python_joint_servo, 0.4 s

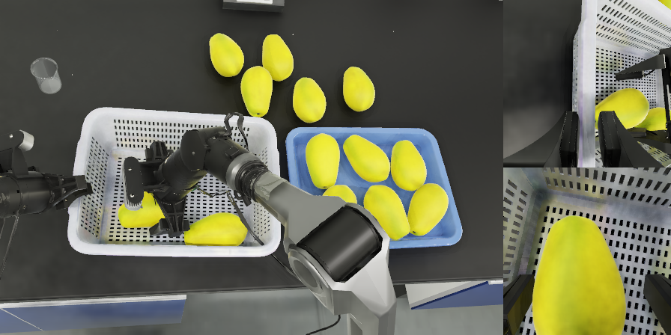R joints 36 122 -83 31 50 -83, 305 28 45, -5 41 -91, 98 20 4, 83. L joints -7 87 -40 -59 35 34, 302 150 105, 39 -54 -75, -3 -82 57, 15. Camera -3 -1 859, 42 -17 -89, -6 -99 16
right.servo_j([0.633, 2.122, -1.445, 0.533, 0.869, -1.453])
right.gripper.move(0.083)
left.servo_j([-0.114, 1.517, -0.696, -1.038, 0.608, 0.590])
left.gripper.move(0.015)

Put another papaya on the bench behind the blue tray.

right.servo_j([0.639, 2.134, -1.423, 0.545, 0.857, -1.476])
right.gripper.move(0.048)
left.servo_j([-0.114, 1.523, -0.694, -1.023, 0.608, 0.585])
left.gripper.move(0.000)
